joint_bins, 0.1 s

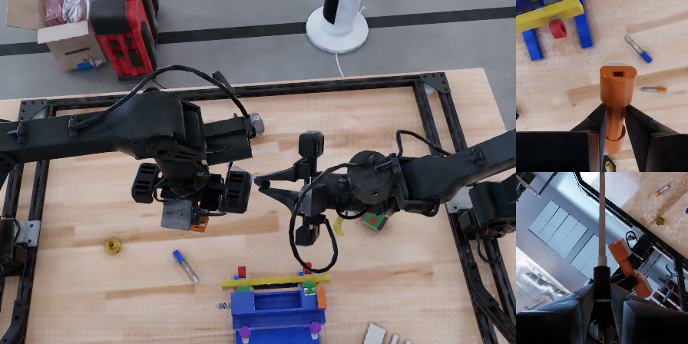R joints 3 80 38 26 20 -34, 41 -41 213, 30 92 -25, -78 8 -62, 16. L joints 5 114 112 -84 6 108, 17 68 193, -9 -9 -99, 23 97 -11, 16. Camera -271 -10 904, 44 -3 -90, -8 -100 -1

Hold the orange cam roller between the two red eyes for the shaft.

128 128 128 128 128 128 0 124 133 133 131 129 148 0
